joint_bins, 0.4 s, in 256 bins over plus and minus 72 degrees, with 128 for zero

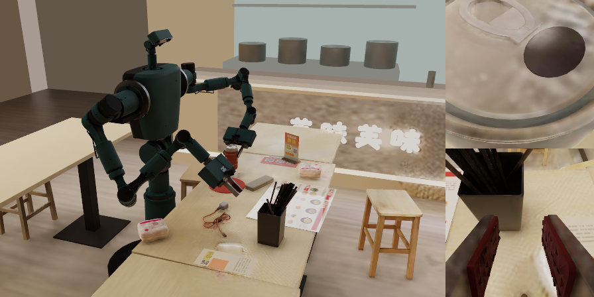R joints 128 -74 48 110 2 -92 -134, 522 -355 198, 76 -3 -65, -5 -100 0, 24. L joints -4 39 44 -110 16 -28 -71, 319 174 129, -10 -81 -58, -99 13 0, 66. Camera 951 -1672 868, -32 88 -34, 94 35 0

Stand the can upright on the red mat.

128 128 128 128 128 128 128 71 136 155 121 139 116 141 126 73
